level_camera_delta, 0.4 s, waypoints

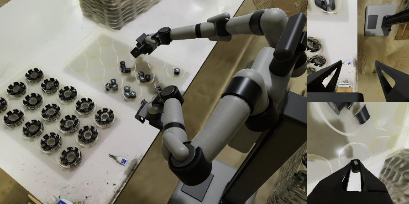R -65 1056 1089, -38 87 31, -68 -49 55, 25. L 2 950 554, -2 100 1, 87 2 -49, 89. Camera 1110, 0 82 58, 100 0 0

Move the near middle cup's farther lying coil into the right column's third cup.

R490526496500498501475
